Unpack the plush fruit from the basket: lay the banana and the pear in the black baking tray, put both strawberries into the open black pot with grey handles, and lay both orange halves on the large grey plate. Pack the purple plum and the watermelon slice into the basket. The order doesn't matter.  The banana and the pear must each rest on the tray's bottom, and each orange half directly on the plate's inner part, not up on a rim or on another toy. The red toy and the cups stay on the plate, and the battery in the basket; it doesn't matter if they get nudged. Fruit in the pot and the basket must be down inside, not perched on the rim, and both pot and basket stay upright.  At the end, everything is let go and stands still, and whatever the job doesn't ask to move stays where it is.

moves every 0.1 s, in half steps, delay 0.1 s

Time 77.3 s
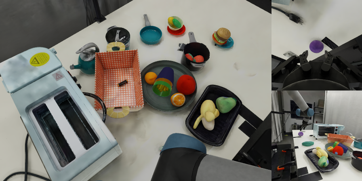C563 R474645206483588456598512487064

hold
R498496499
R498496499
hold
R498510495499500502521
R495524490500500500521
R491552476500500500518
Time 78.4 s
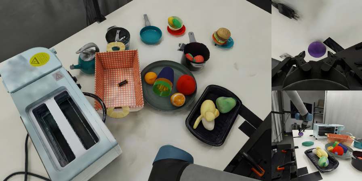C563 R472657201482588456598513487085

R496540482
R499528485
R498528487
R499518491
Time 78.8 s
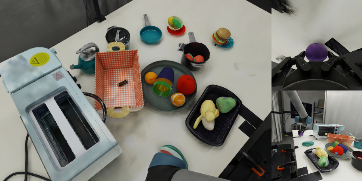C563 R470663197482588456598513487085

R501510496
R503504499
R503504499
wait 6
R500500500499500502460
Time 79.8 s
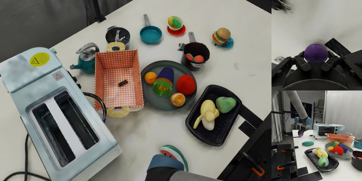C563 R470665197483588455598513487085

R500500500499502502460
R500500500500502500460
R499498502500500500460
R499498502500500500460
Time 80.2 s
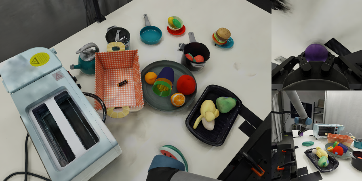C563 R471665196482588455598513486071

R500498500500500500460
hold
hold
hold
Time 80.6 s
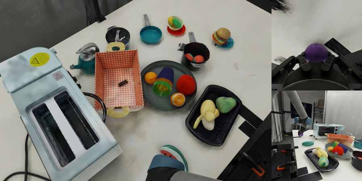C563 R471665196483588455598512486071

hold
R500486506
R502476511
R510448527
R514428539
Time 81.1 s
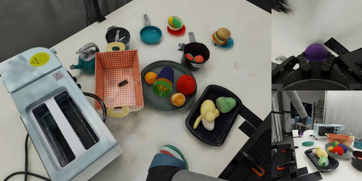C563 R471662198483588455598512486071

R523408557
R530406566
R556418587
R575434600
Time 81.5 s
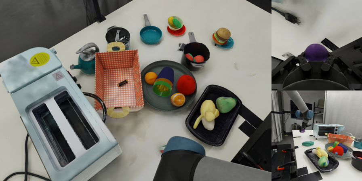C563 R476647207483588455598512486071

R590450612504504499490
R594460613508508496490
R598468615509514493490
R600472613509516493490
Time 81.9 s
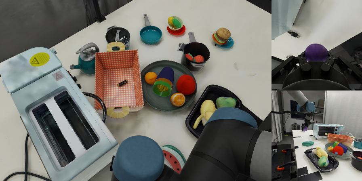C563 R492638227483589458598511483071

R594474618509518493490
R589474622510518491490
R571478631510520491490
R557480639512520491490
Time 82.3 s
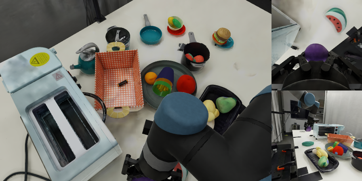C563 R509633249483592466596507473071

R529486648512520491490
R509490651512522491490
R478498649511522493490
R460504645511522493490
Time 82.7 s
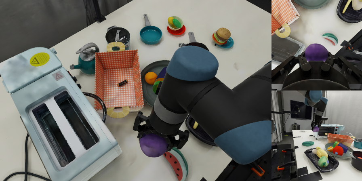C563 R514630276484596475592505461071

R435510636511520493490
R424512632511520493490
R412516624510516495490
R407518620508516496490
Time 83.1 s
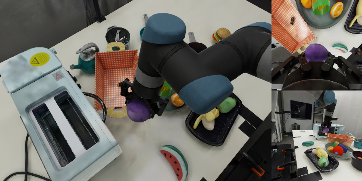C563 R502631301485598484586505450071

R412518607505510498490
R419516599503508499490
R441514571
R458512549
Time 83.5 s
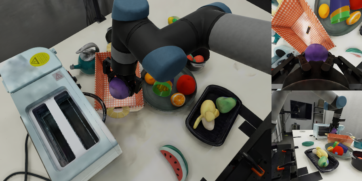C563 R487634321486598488583506445071

R481508519
R491506507
R499504497
R499504497
